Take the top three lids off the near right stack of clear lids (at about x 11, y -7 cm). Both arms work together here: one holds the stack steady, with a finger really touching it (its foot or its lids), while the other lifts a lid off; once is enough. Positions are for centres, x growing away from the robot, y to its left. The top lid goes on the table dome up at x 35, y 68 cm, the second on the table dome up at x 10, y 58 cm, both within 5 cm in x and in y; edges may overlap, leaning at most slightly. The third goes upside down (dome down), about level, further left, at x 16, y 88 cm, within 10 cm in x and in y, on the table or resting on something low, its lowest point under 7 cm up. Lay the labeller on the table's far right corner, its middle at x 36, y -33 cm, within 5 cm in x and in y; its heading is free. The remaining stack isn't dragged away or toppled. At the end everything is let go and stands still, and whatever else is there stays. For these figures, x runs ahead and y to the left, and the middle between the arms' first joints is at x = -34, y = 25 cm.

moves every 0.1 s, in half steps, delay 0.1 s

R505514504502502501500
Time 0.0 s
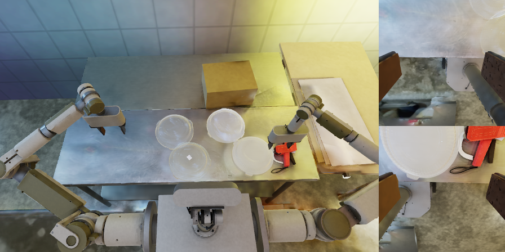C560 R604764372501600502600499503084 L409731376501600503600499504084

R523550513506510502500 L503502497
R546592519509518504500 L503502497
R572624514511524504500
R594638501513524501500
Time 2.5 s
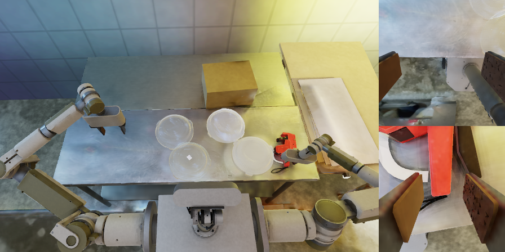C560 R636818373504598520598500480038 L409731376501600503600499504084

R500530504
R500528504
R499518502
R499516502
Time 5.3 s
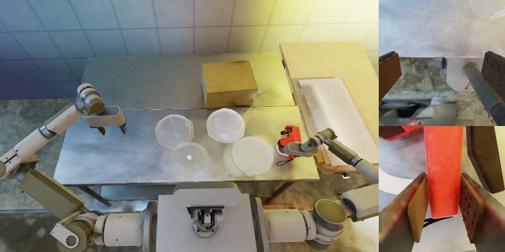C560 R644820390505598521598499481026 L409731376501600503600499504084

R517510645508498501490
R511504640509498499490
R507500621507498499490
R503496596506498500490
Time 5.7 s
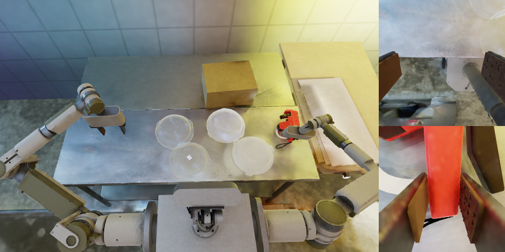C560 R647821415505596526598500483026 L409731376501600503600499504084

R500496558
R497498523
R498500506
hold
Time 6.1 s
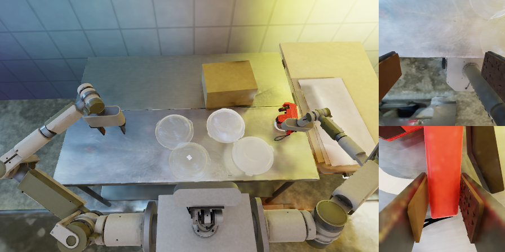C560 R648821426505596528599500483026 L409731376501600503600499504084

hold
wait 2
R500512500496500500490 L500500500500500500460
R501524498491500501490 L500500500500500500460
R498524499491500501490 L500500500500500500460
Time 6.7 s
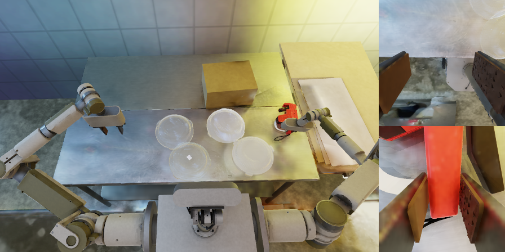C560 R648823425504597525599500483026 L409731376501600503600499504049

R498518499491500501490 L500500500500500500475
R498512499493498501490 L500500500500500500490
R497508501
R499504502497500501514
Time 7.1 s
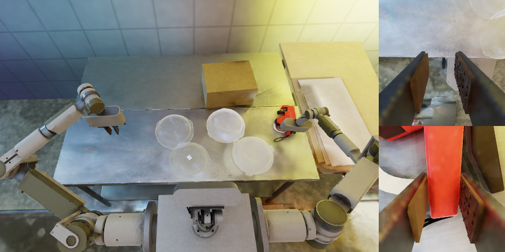C560 R648826425503598521599500484026 L409731376501600503600499504025

R500502500498502499513
R500502500500500500507
hold
hold
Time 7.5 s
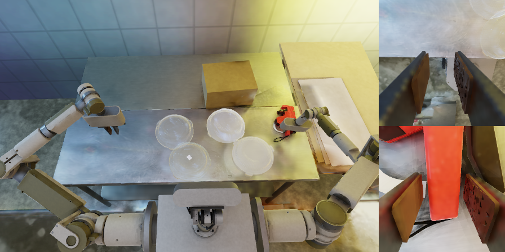C560 R648826426503598520599500484038 L409731376501600503600499504025

hold
hold
R498486495 L513492501507514503500
R499472491 L523484501513530505500
R499446482500500500526 L546468497516534504500
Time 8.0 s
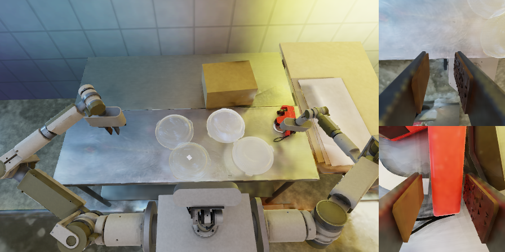C560 R647823425503598520599500484038 L411730376500600507600501493025

R496426473500500500526 L566456496517534505500
R500450485502500501508 L541472499511520504500
R503484499 L511492500504506501500
hold
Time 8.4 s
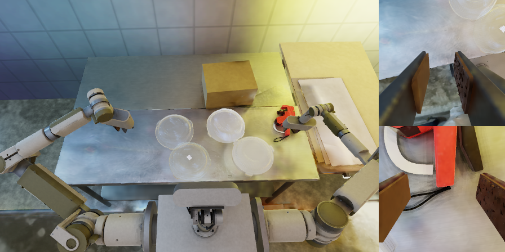C560 R647814422503598521599500484064 L420724376499599515597504478025

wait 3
R498500499500502500500
R491502496498508499500
R483502493497514501500
R473502491497518503500
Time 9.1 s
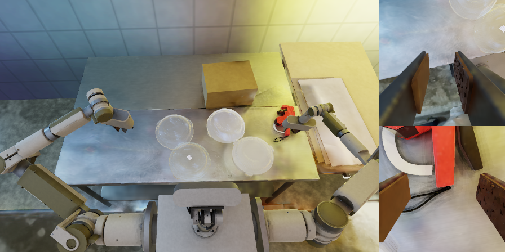C560 R645814421504598520598501478064 L420724376499599515597504478025

R468504489496522505500
R464504488496528505500
R461504484494532504500
R457502483494532504500
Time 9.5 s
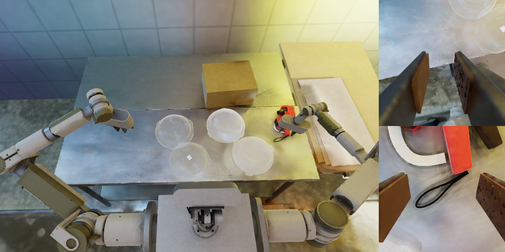C560 R638815418504599515591503458064 L420724376499599515597504478025

R457502483497534503500
R457502483496536500500
R458502481496534500500
R460502482497534501500
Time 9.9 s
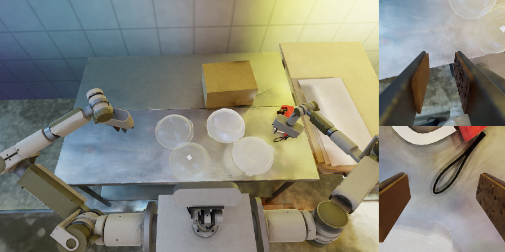C560 R629816414506599510576502435064 L420724376499599515597504478025

R464502483497532501500
R467500485497528501500
R473498487498526499500
R478500489498520499500
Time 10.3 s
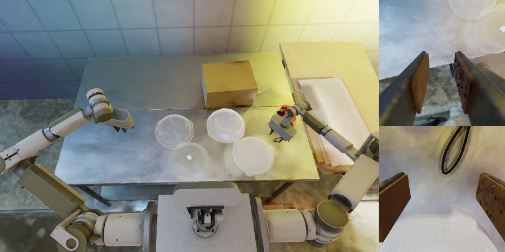C560 R623816410507600507559501420064 L420724376499599515597504478025

R482500491498514499500
R490500494500510500500
R496500499
hold
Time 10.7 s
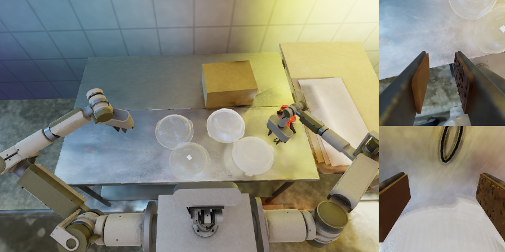C560 R620816409508600505554500416064 L420724376499599515597504478025

hold
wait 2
L501504503
L506514513501506503500
L512528524502514505500
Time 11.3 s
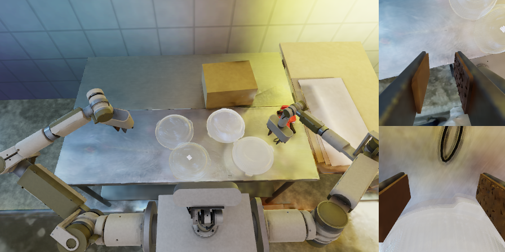C560 R620816409508600505554500416064 L420725377499599516597505476025

L518542535505522509500
L525556545506528511500
L534570550506534511500
L544582552508542512500
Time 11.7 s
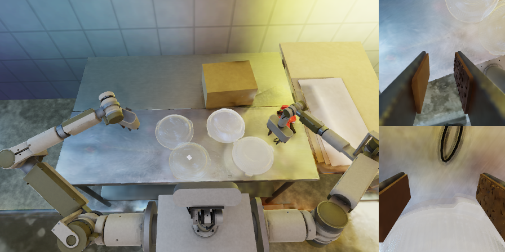C560 R620816409508600505554500416064 L424734385496598520591512460025

L555594550507548514500
L569602547509554514500
L583608540510558513500
L597614528511564511500
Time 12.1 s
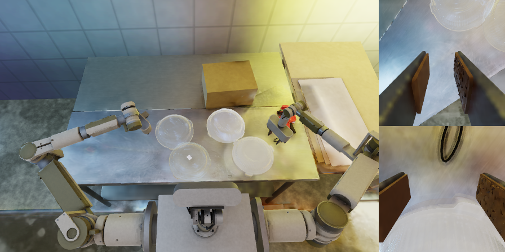C560 R620816409508600505554500416064 L436753397496595530568525431025

L612616517513568512500
L625614500513570510500
L639608482515572506500
L645600465516570504500
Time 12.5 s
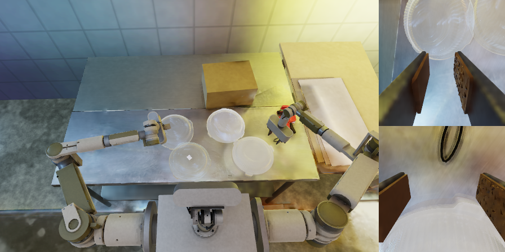C560 R620816409508600505554500416064 L464779400509591541517539410024

L652590449517570500500
L656574433520568497500
L652558421521564496500
L649540413522560494500
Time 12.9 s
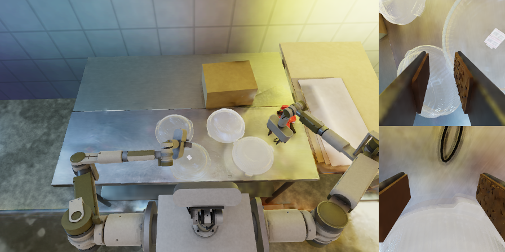C560 R620816409508600505554500416064 L492793390528585545477552418024

L640524409523554492500
L629510409523548492500
L614498414521542491500
L598490423519534490500
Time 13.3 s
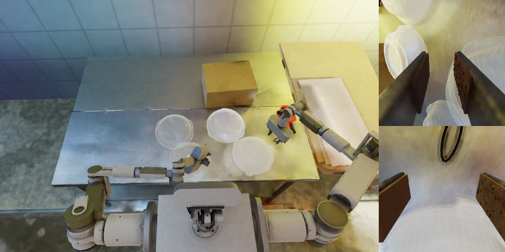C560 R620816409508600505554500416064 L521797372550575544451566443024

L581484433519528490500
L565484444516522491500
L544486460511514494500
L524492477505508498500
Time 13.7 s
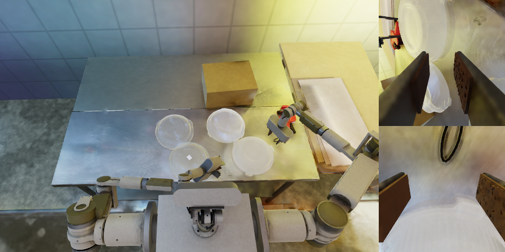C560 R620816409508600505554500416064 L537793359563565542446576464024

L510498491
hold
hold
hold
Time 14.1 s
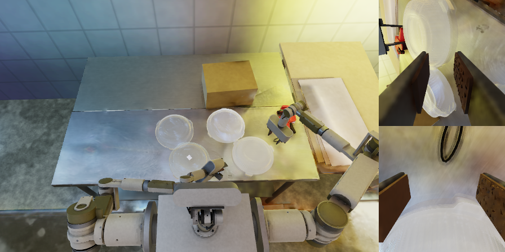C560 R620816409508600505554500416064 L539793358564564542446577465024

hold
L509510506
L530538523
L552570536499498497500
L565592541
L562598538
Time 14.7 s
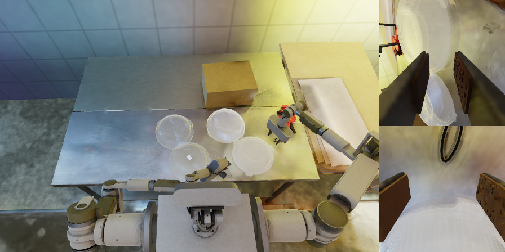C560 R620816409508600505554500416064 L548806365565564542447577464024

L551584529499500502500
L533554515
L514520503
L502504501
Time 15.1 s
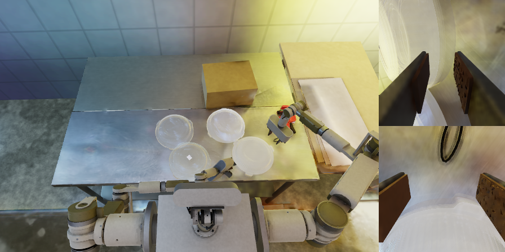C560 R620816409508600505554500416064 L555818369564564542446576464024

hold
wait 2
R490508503498492499494 L509504493502494501500
R483514506498486499494 L518508488502488501500
R479516509500486500500 L524508484500488500500
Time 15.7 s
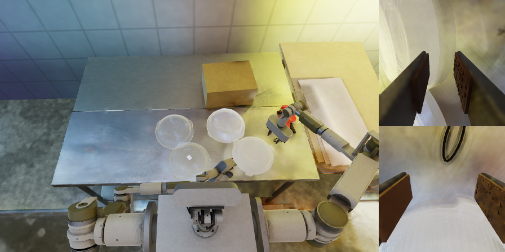C560 R619816409508600505557500418060 L556819368562564545447577464024

R486514507500490500500 L518506488500490500500
R488514504500490500500 L515506489500490500500
R487512506500488500500 L515506489500490500500
R487512506500490500500 L517506490501492498500
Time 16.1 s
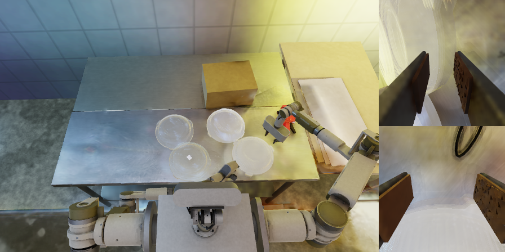C560 R616819411507600506563500423058 L560820366558564550450577460024

R488512504500492500500 L514506491501492498500
R488510504500492500500 L512506492500492500500
R492508503500492500500 L510502491498494499500
R494508500 L508502497
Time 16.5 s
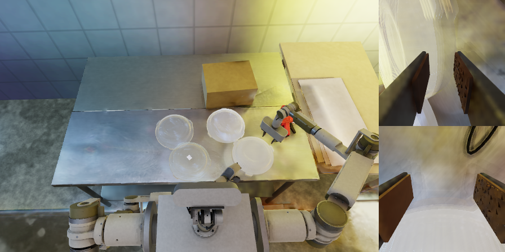C560 R614821412507600507569500427058 L563821364556564553453577456024

R497510497 L507502503
R497508497 L507502505
R495508496 L505502504
R495508496 L503502503
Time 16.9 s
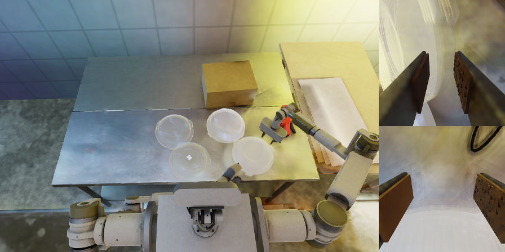C560 R613823411507600507569500428058 L564822364555564553453577456024

R497508497 L503502503
R498506499 L505502504
R496502499 L505500504
R497500497 L503498503
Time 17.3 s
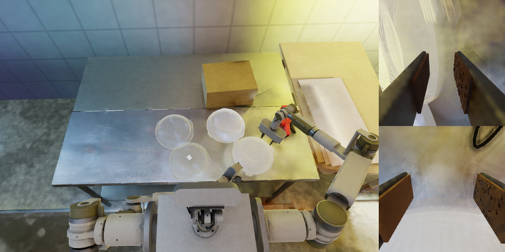C560 R613824411507600507569500428058 L564823365555564553453577456024

R497500497 L503500503
R497500497 L505500504
R495502496 L505500504
R495502496 L503498503
